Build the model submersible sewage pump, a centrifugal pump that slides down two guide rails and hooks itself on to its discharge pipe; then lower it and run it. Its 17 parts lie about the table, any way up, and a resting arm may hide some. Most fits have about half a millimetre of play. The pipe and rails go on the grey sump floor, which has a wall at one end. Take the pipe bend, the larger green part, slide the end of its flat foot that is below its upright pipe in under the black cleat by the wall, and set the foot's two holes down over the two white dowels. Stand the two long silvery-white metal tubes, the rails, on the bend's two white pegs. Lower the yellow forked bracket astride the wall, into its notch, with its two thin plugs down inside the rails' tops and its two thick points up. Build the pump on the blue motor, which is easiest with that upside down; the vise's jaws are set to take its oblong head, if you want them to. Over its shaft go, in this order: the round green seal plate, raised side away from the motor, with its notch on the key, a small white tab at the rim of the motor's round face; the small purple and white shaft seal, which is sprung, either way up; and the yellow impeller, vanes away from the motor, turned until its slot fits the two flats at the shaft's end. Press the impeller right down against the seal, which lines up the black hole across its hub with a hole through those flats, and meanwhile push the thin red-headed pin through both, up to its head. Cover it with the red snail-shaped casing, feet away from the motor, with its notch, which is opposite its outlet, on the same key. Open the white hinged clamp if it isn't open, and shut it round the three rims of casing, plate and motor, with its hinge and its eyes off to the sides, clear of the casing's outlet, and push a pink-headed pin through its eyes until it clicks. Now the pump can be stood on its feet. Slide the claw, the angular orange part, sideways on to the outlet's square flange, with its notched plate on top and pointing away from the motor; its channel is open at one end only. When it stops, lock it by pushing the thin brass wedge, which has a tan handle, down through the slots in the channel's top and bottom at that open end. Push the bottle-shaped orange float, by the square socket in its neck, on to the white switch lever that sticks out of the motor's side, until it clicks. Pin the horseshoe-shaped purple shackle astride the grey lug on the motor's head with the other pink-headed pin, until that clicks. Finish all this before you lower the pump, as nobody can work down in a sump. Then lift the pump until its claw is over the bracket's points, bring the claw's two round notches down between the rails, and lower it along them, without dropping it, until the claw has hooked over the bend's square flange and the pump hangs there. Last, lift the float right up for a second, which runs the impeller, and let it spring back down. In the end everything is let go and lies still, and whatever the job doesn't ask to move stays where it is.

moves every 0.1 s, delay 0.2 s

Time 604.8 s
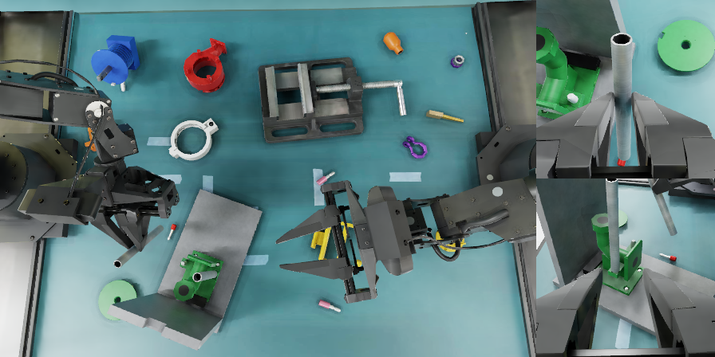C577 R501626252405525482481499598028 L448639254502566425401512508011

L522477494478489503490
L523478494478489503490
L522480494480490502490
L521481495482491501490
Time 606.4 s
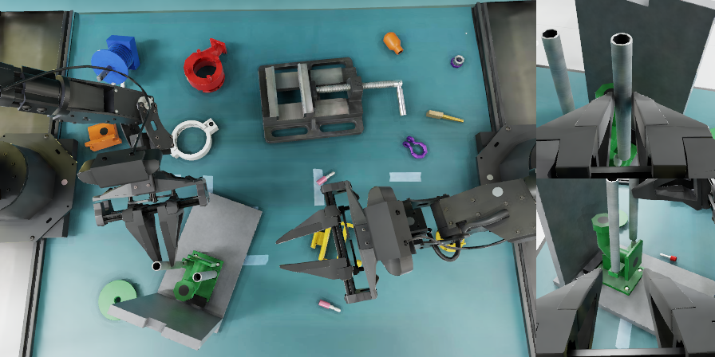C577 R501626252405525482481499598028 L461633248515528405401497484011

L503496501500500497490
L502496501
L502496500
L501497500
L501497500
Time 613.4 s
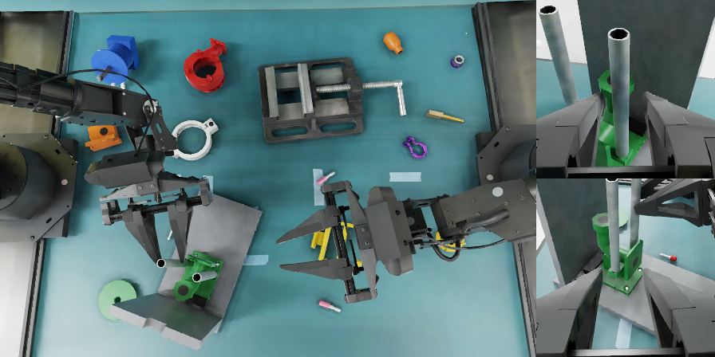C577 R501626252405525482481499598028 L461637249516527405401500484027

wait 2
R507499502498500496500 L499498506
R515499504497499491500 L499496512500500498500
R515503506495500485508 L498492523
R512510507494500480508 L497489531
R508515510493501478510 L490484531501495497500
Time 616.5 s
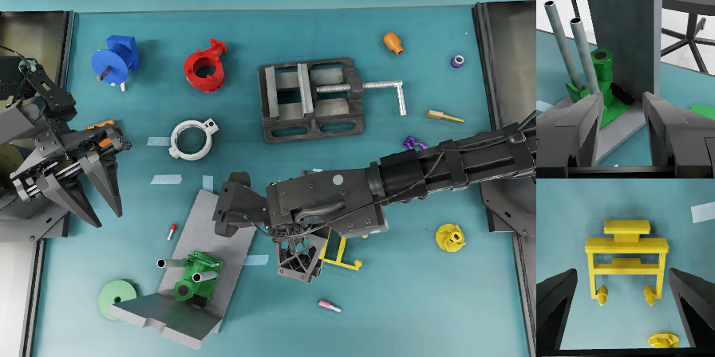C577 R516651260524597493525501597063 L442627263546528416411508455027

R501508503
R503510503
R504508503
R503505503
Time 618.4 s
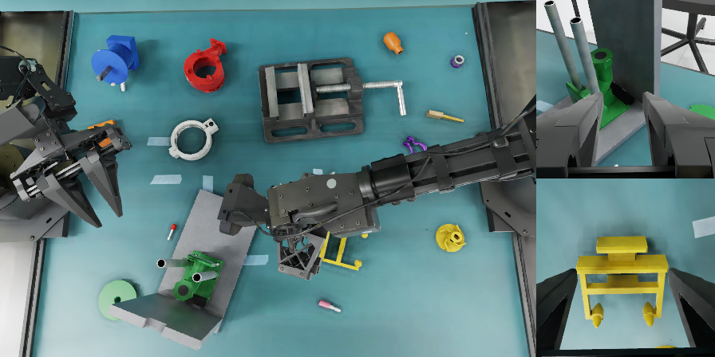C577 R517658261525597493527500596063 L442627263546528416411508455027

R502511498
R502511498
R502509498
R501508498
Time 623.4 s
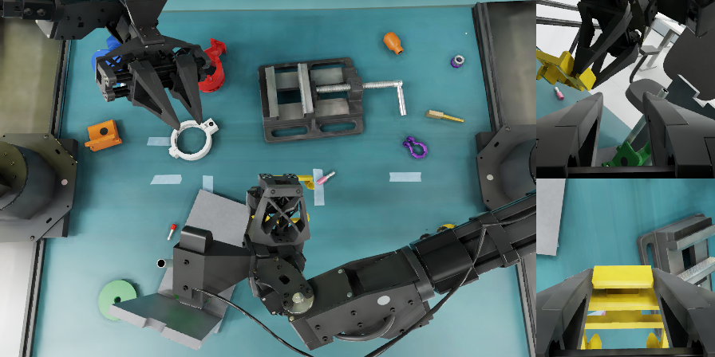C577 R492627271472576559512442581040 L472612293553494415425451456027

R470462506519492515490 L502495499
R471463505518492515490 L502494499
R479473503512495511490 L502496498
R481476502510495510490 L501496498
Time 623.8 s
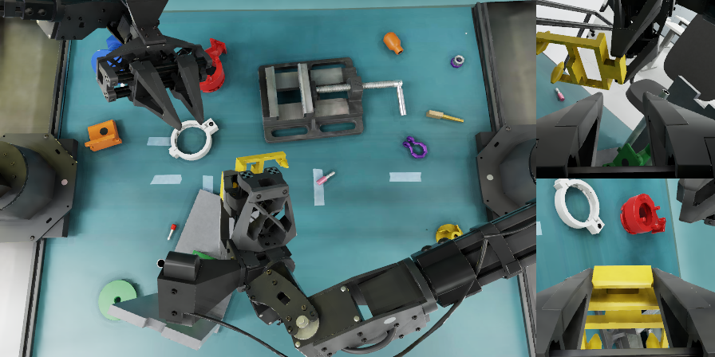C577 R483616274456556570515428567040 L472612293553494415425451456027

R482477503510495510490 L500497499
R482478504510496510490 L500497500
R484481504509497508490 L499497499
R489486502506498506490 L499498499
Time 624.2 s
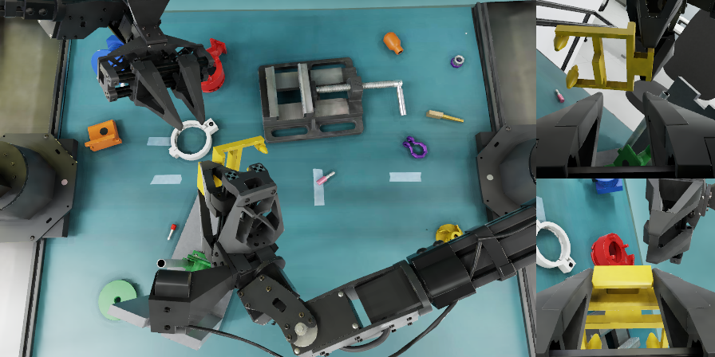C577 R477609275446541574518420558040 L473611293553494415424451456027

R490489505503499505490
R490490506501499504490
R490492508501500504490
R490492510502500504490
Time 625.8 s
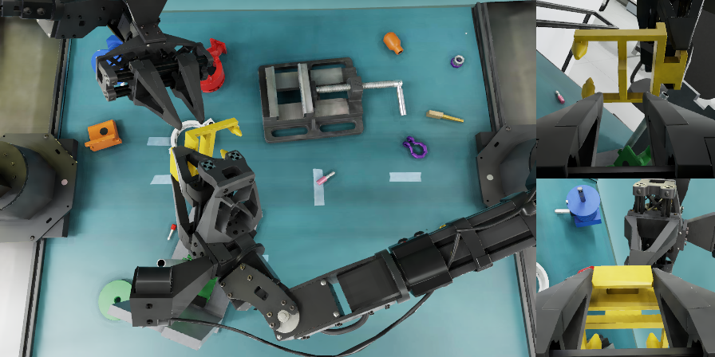C577 R470604279440529574522417551040 L473610293552495415424452456027

hold
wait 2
L504500494
L507499488499500501500
L506500490
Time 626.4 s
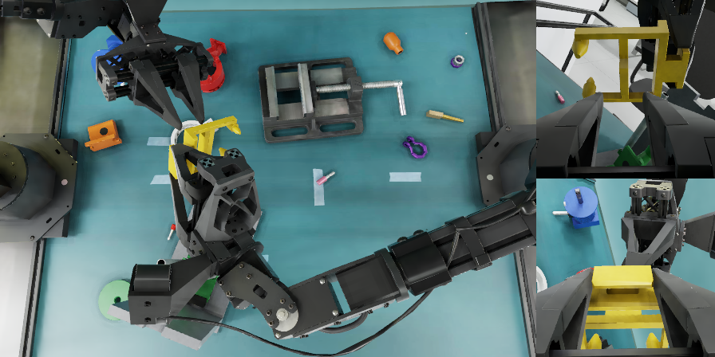C577 R470603279440529574523417551040 L473610293553495415424452456027

L505499490
L506500492
L505500493
L504500493
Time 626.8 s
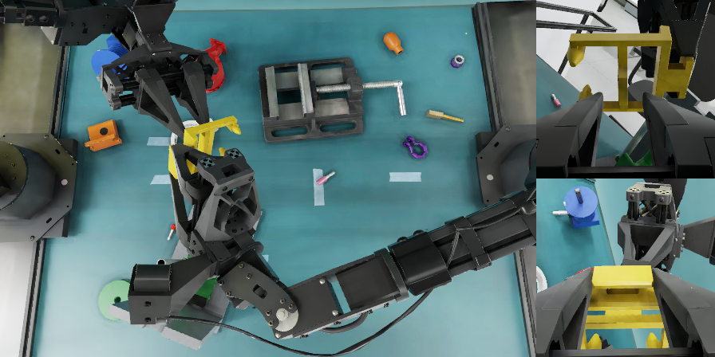C577 R470603279440529574523417551040 L475610289552494415424451457027

L504500494
L504500495
L504499494
L504500493
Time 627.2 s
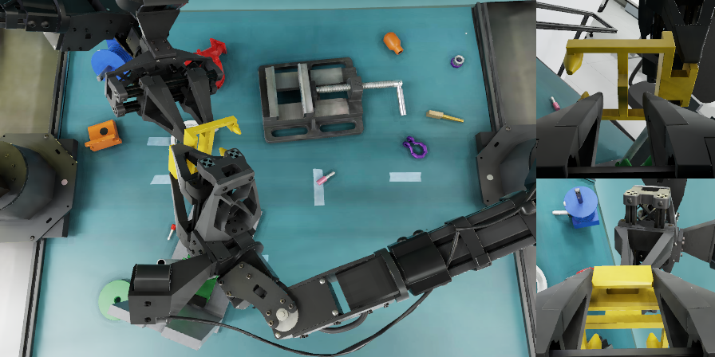C577 R470603279440529574523417551040 L476610287552494415424451457027

L504500494
L502500496
hold
hold
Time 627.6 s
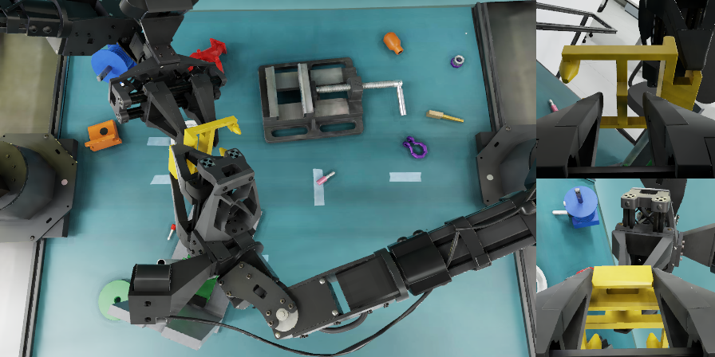C577 R470603279440529574523417551040 L478610285552494415424451457027

hold
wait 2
L500501500500500500472
L500501500500500500472
L500500500500500500485
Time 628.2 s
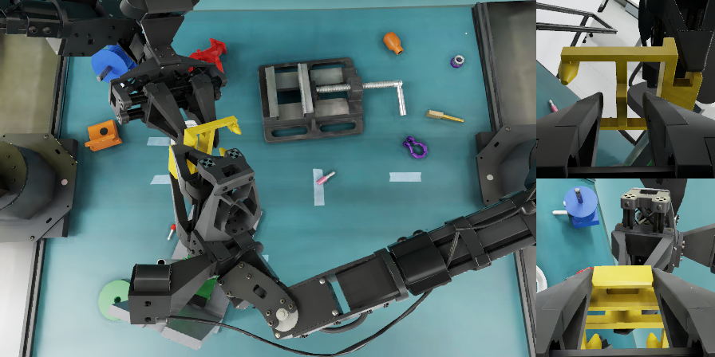C577 R470603279440529574523417551040 L478610284552494415424451457021

L500501500500500501494
L500501500500500500494
L500501500500500500494
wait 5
R500501500500500500515
R500501500500500500515
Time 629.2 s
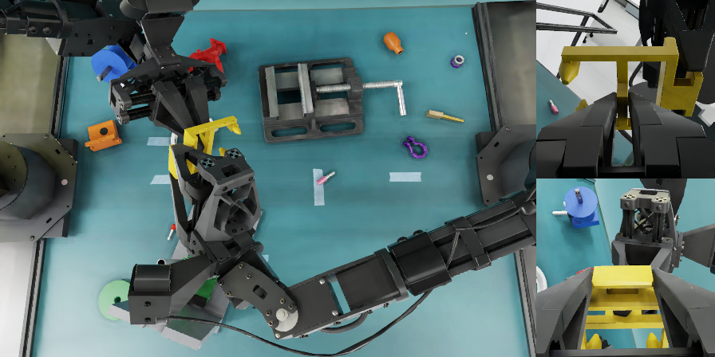C577 R470603279440529574523417551040 L478610284553494415424451456007

R501500499500500500511
hold
hold
hold
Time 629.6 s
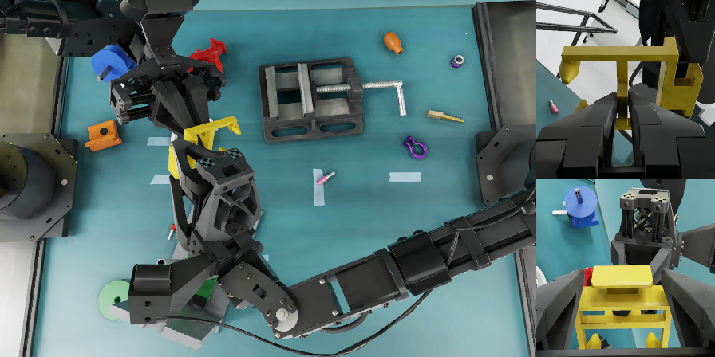C577 R470603279440529575523417551053 L478610284553494415424451456007

hold
R504498494
R508496489
R508496489
R509496487
R509494487
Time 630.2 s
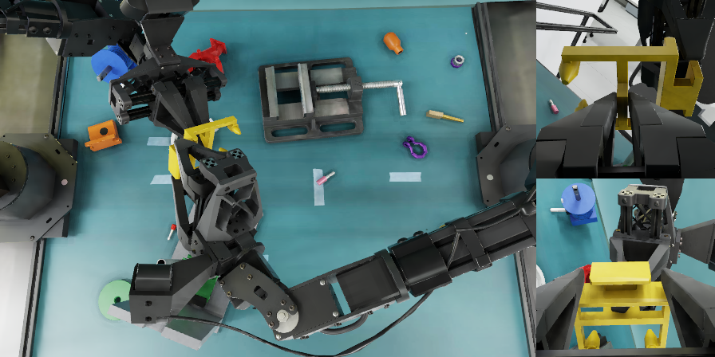C577 R471603279441529575524417550053 L478610284553494415424451456007

R510491487
R510490488
R509490489
R509490489
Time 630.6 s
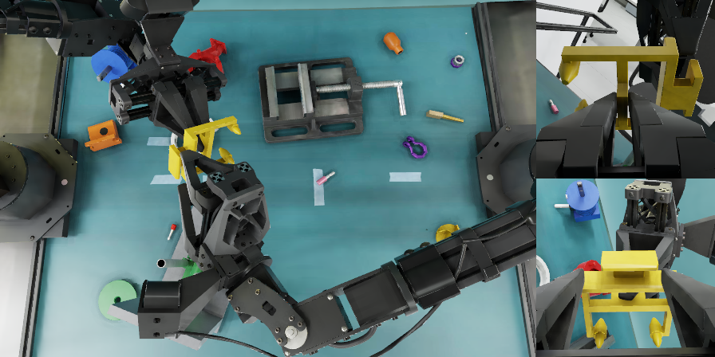C577 R472604276441529575523417550053 L478610284553494415424451456007

R509490489
R508490491
R506492493
R505493495
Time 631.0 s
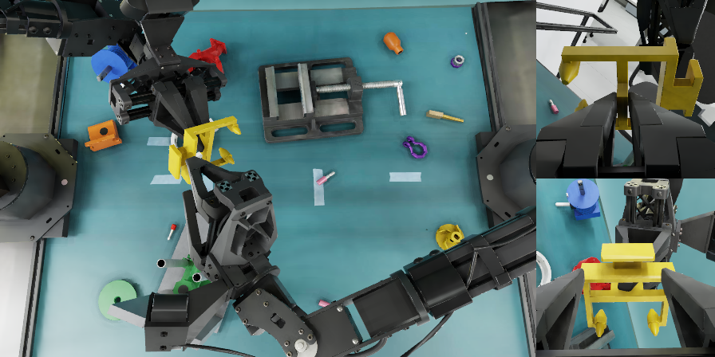C577 R474603274441529575523417550053 L478610284553494415424451456007

R504493497
R504493497
R503494497
R501497497
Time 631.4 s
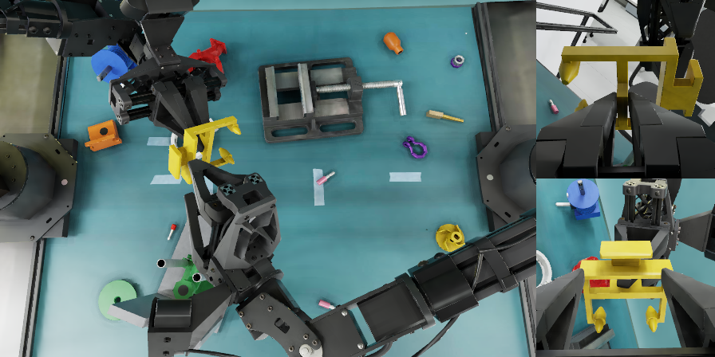C577 R475602273441529575523417550053 L478610284553494415424451456007

hold
hold
hold
hold
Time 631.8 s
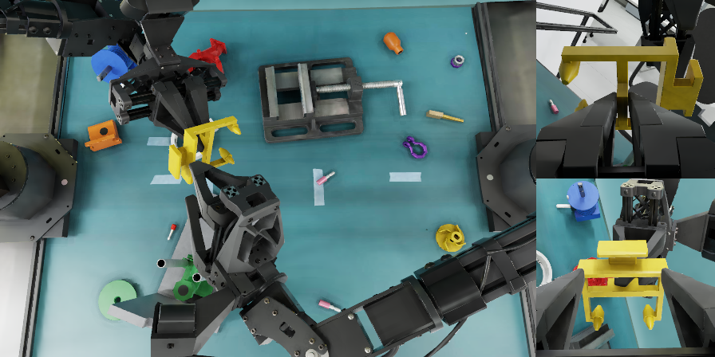C577 R476601272440529575523417551053 L478610284553494415424451456007

R509490497500499500500
R518481493500498501500
R528475496499497502500
R532477499499496502500
R529480503499497502500
R529482505499497502500
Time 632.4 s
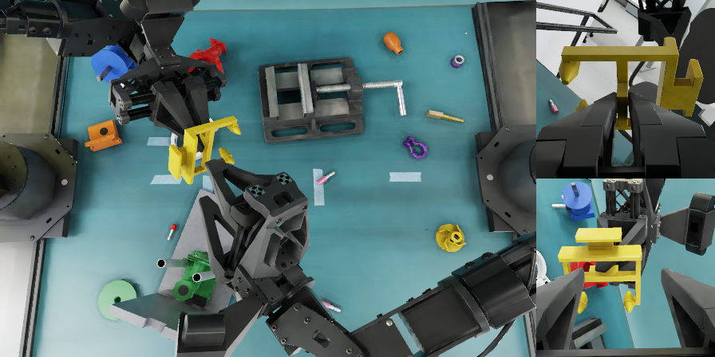C577 R483594271438529573524418552053 L478610284553494415425451456007

R531482506499496502500
R528484505500496502500
R532481505500496502500 L499488496502500502494
R537480506499495502500 L498478493504500504494
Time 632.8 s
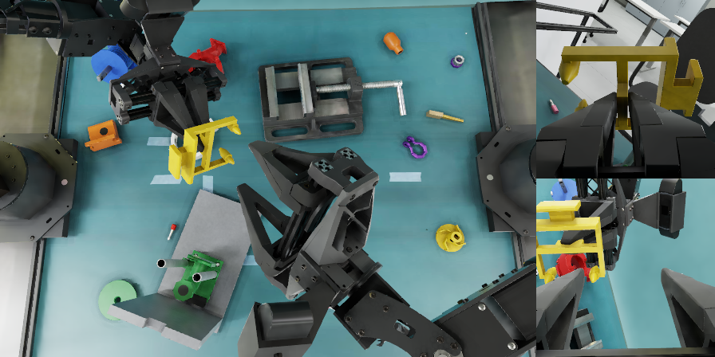C577 R492587272435528570524420555053 L478610284553494415424451456007

R537480506499495502500 L496478487511500507494
R533483506500495501500 L496483483516500509494
R518494502501497499500 L496490481519500511494
R506502499 L496493481519500511494
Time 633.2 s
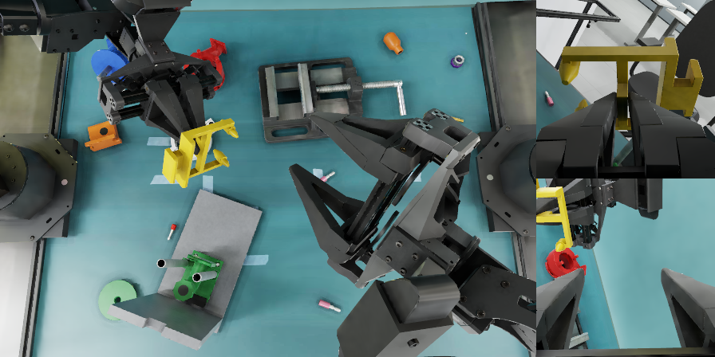C577 R507576276429526566526423558053 L477606281553504415429447453007

R498508498502500497500 L496494481519500511494
R496509497502500497500 L496495482519500511494
R496509497502499497500 L495495482520500511494
R496509497502499497500 L496495483520500511494
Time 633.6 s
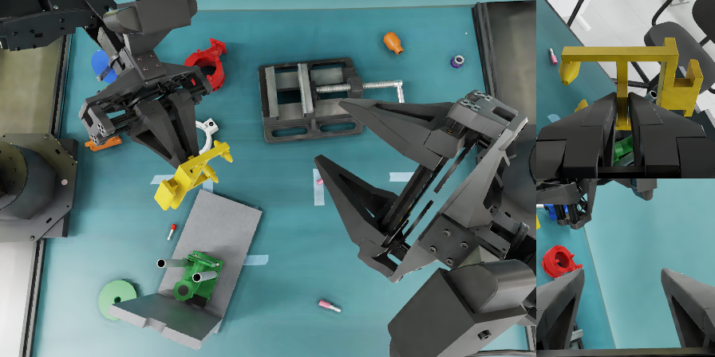C577 R511573276428526564525423559053 L475605274548531418438447443007

R496508497 L496495482519500511494
R497507498 L497496482519500511494
R498504499 L497496483519500511494
R499502499 L498495483519500511494
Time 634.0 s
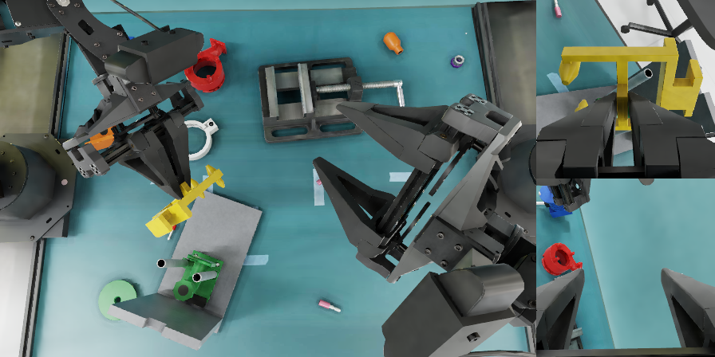C577 R511574276428526564524423558053 L473606268541553426445449433007

L498495484519500510494
L498495484519500510494
L497496484519500511494
L498497484519500511494
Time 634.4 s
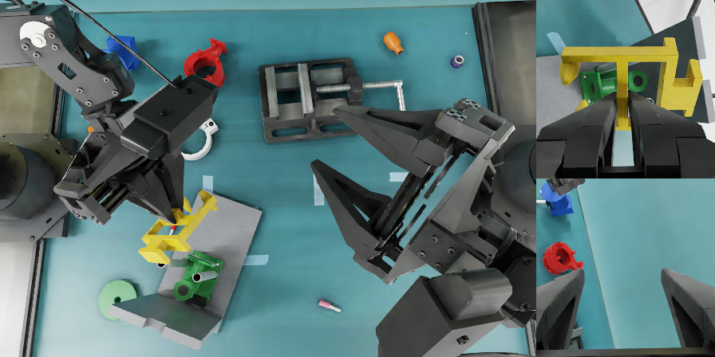C577 R510575276428527564523422558053 L470606261527577442454457422007

L499498483519501511494
L499498483519501512494
L499499483518500512494
L499498484518500512494
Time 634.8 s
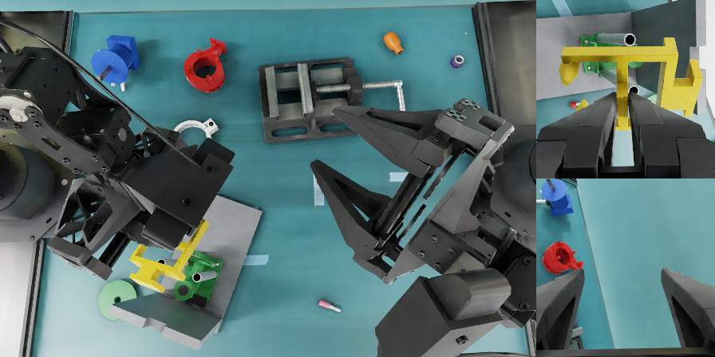C577 R510575276428527565523422558053 L467606254512591460460468414007

L499499484518500512494
L499499484518500511494
L498500483518500511494
L498500483518500511494
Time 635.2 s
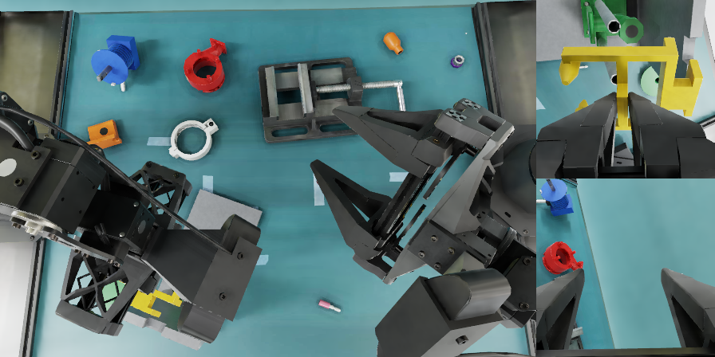C577 R510575276428527565523422558053 L465607248494598481463480409007

L498503484517499511494
L499504486514499508494
L500503491510499505494
L502504496506499501494
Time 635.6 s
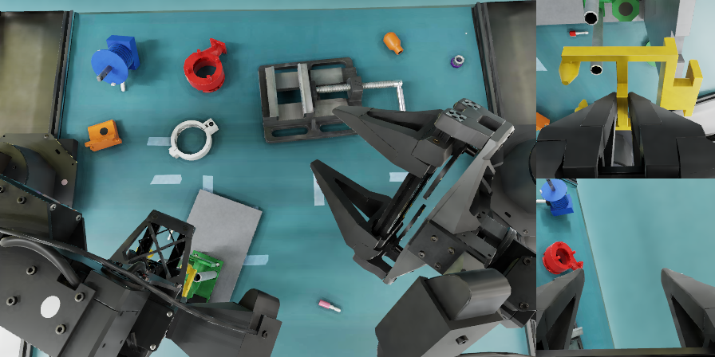C577 R510575276428527565523422558053 L463609242478598502464493407007

L503504499503499499494
L504505500
L503506500
L501508500
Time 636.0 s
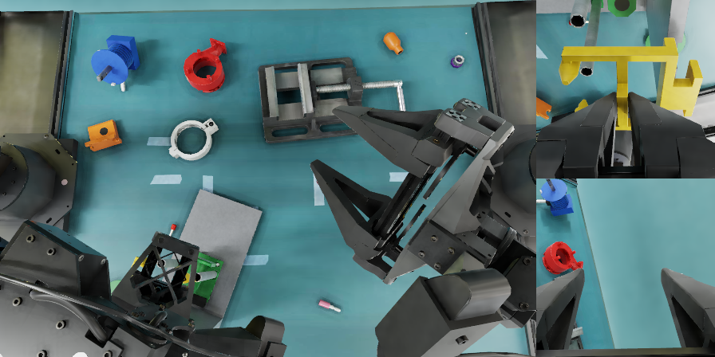C577 R510575276428527565523422558053 L463611239474596508464498407007

L501507500
L501505500
L501504501
L501502501
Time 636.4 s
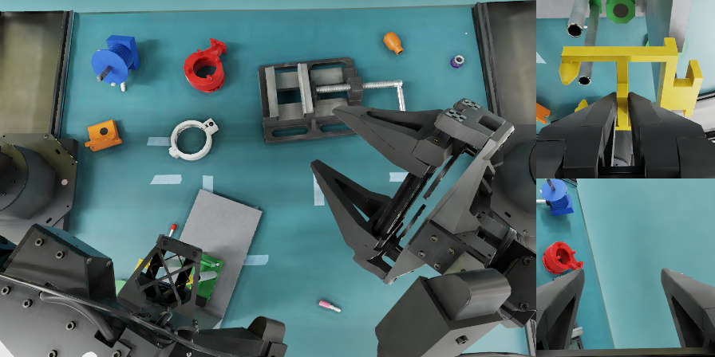C577 R510575276428527565523422558053 L463613239474596508464498407007

L501501502
L501500502
L501500502
L502499501
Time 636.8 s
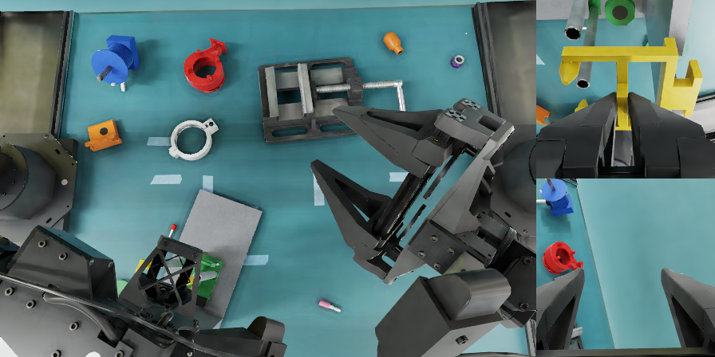C577 R510575276428527565523422558053 L463614239474596508464498407007

L502499501
L501499501
hold
hold
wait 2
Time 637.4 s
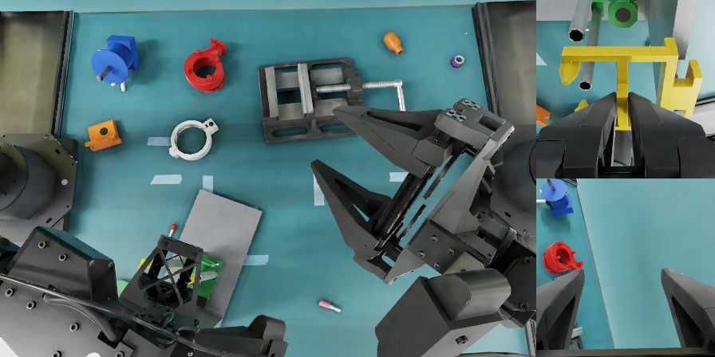C577 R510575276428527565523422558053 L463614239475596508465499406007

hold
hold
hold
L501499500499499499494
L502501500
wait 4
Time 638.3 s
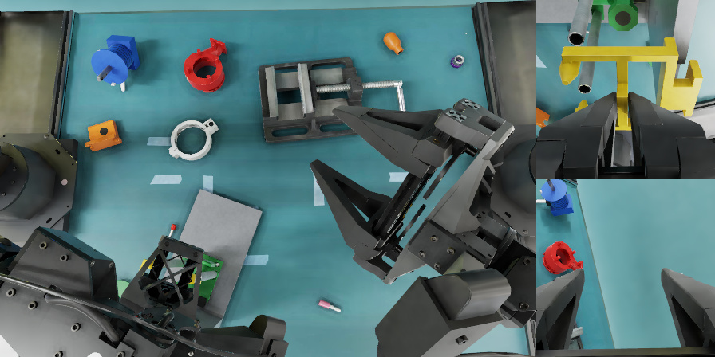C577 R510575276428527565523422558053 L464615239475597508465499406007

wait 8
L500501500
L500503500
L501505500500500499494
L501505500
L500505500
L500506500
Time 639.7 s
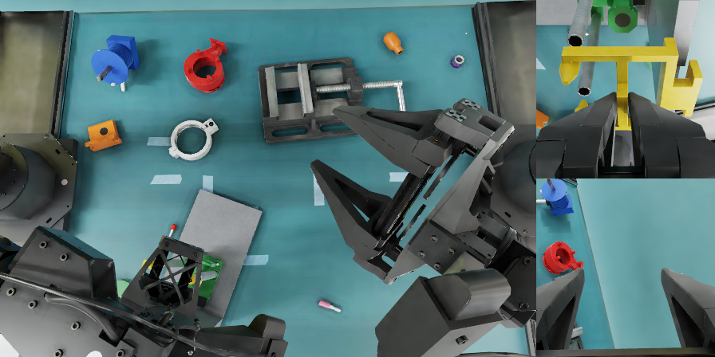C577 R510575276428527565523422558053 L464616239476597508465499406007

L500505499
L500503499
L500502500
hold
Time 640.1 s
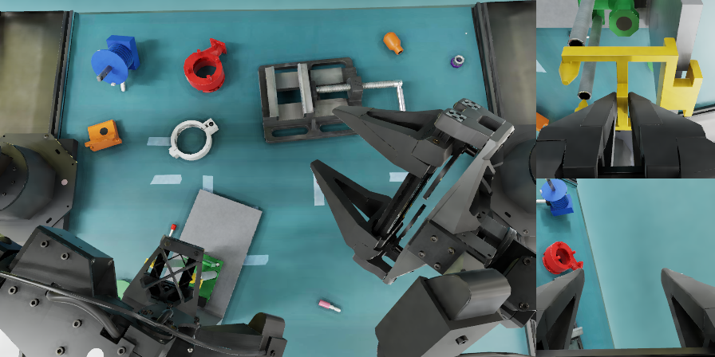C577 R510575276428527565523422558053 L464617239477597508465499406007

hold
L500502500
L500503500
L500504500
L500504500
L500504500
L499504500
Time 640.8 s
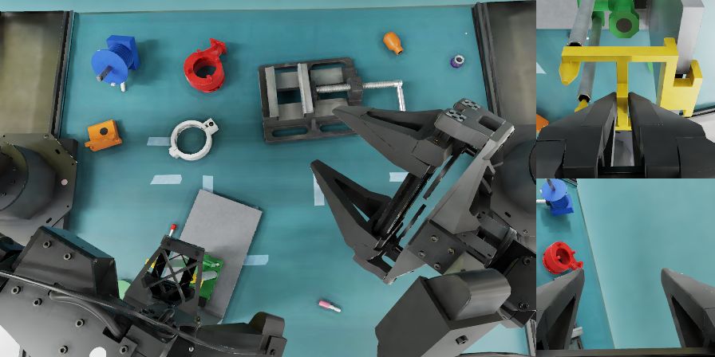C577 R510575276428527565523422558053 L464618239477597508466499406007

L499504500
L499504500
L500502500
hold
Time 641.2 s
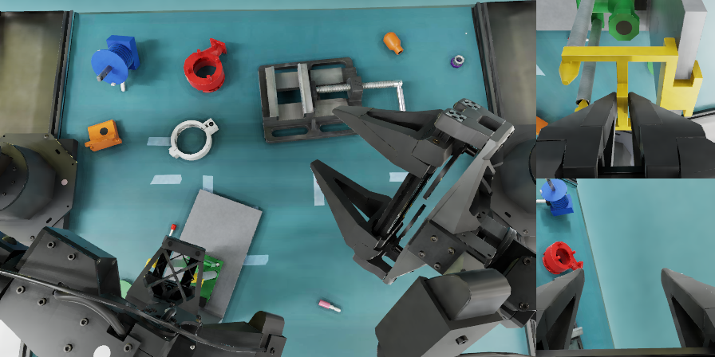C577 R510575276428527565523422558053 L464619239477597508466499406007

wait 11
L500504500501500501494
L500507500
L500510499
L499509500
L500507499
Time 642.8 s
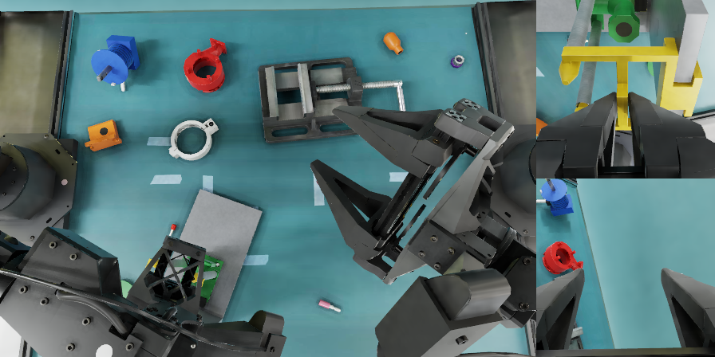C577 R510575276428527565523422558053 L464620239477597508466500406007

L500505499
L499504500
L499504500
L500505500
L499504500
L499504500
L500504500
L500504500
L500504500
L500504500
L500504500
L500504500
L500504500
L500504500501500501517
L500504500501500501517
L500502499500501500513
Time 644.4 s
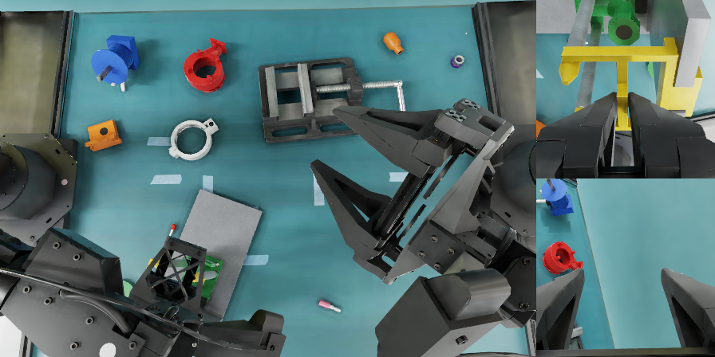C577 R510575276428527565523422558053 L464621239477597508466500406008

hold
L500498499
L500498499
L501498499
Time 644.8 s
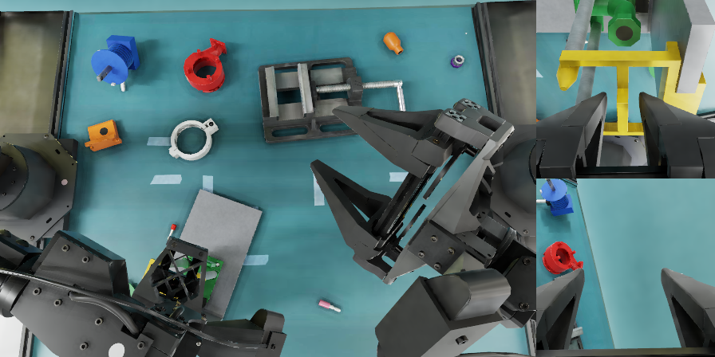C577 R510575276428527565523422558053 L464623239476597509466500406022

L500498500
L500498500
L500498500
L500498500
L500498500
L500498500
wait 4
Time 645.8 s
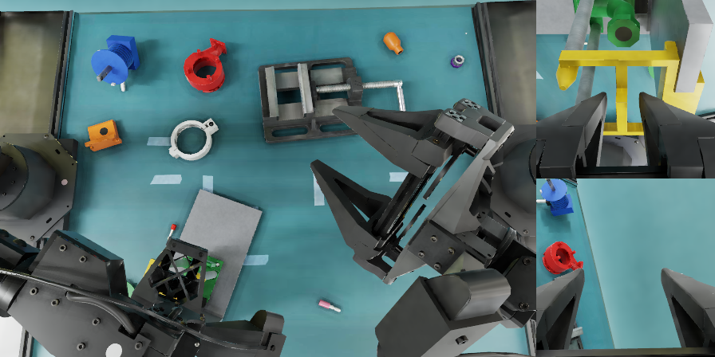C577 R510575276428527565523422558053 L464622239476597508465500406022

L501493500
L501487500500499500500
L505476498
L508469497
L505465505499502498500
L502468513499504499500
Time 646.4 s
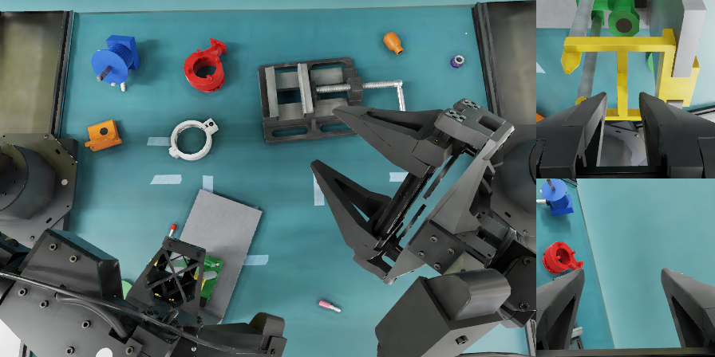C577 R510575276428527565523422558053 L464617239476597508465500406022

L496477526498507499509
L493483536497508498509
L490490544498508497505
L494496531499504498500
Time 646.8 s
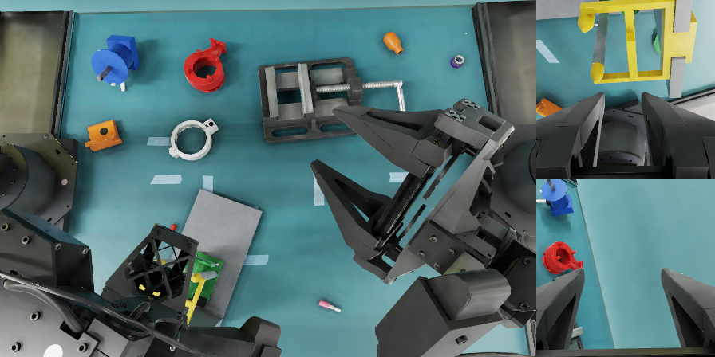C577 R510575276428527565523422558053 L463607243478597508457498410028

L492499529499505499506
L490501533499508500506
L488501541498509499500
L493501530499504499500
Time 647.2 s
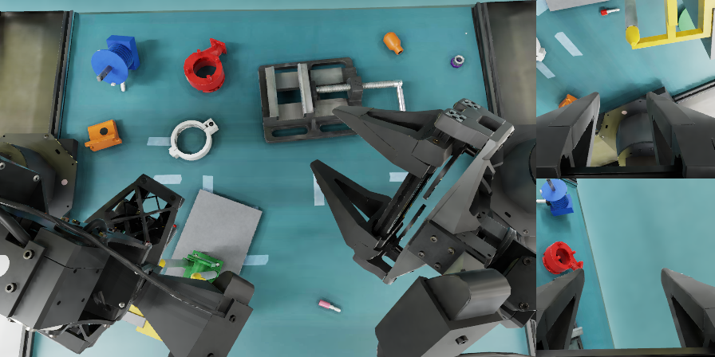C577 R510575276428527565523422558053 L460605253481598508449497414032

L492502530499504499507
L490503533499507500507
L488503541498509500500
L493503530499505500500
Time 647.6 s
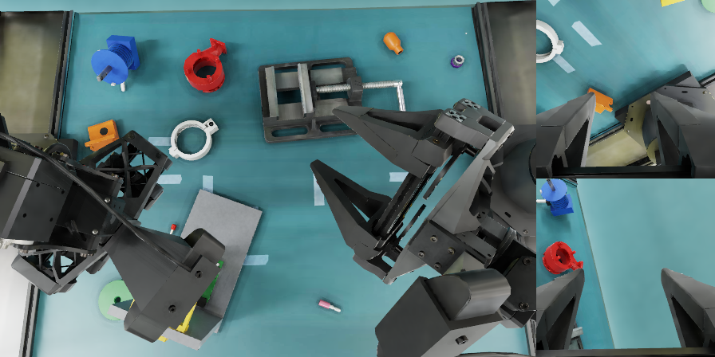C577 R510575276428527565523422558053 L455604265484598507439496421040

L492504530499504500506
L489504532498507500506
L487504540498508500500
L492504530499504500500
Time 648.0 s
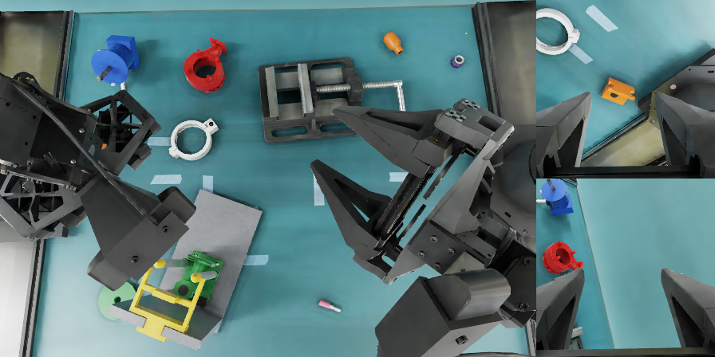C577 R510575276428527565523422558053 L451604274486599507432495427044

L492504529499505500507
L490505533498508500507
L487505540498508501500
L492505530499504501500
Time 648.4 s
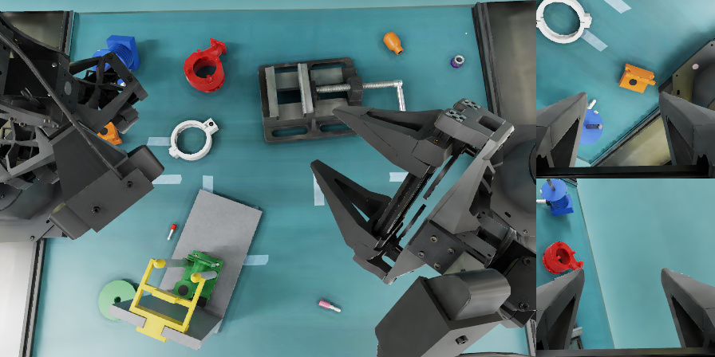C577 R510575276428527565523422558053 L447604286489599506423495437052

L492505529499504501506
L490505532498508501506
L487505540497508501500
L491505529498504501500
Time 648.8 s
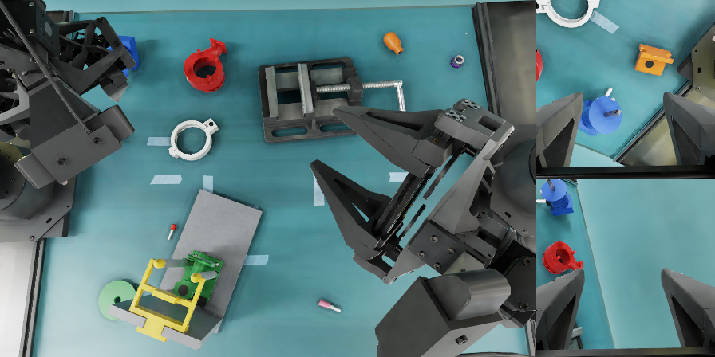C577 R510575276428527564523422558053 L443604297492600505416496446058

L491505529498504501507
L490505532497507501507
L487506540497508501500
L490506529497504501500
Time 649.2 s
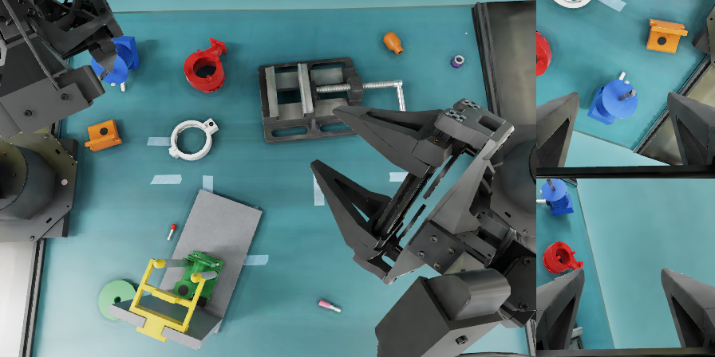C577 R510575276428527565523422558053 L439604308493600504411496455064

L491508528497504501506
L489510532497507501506
L486512539496508501500
L491511529496504501500
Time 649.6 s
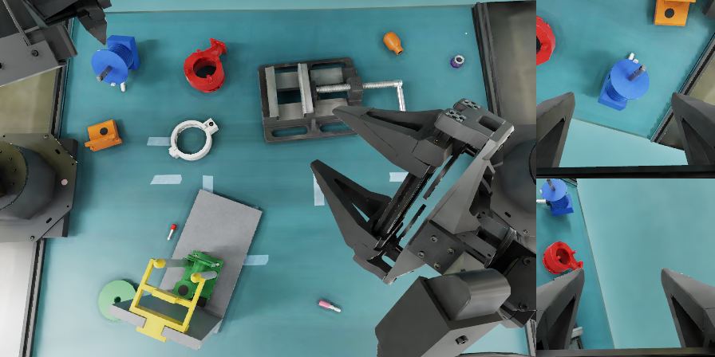C577 R510575276428527565523422558053 L435604318495600503406497465069

L492517527496505501500
L492523529496508501500
L489529535495508501500
L492523525495504502500
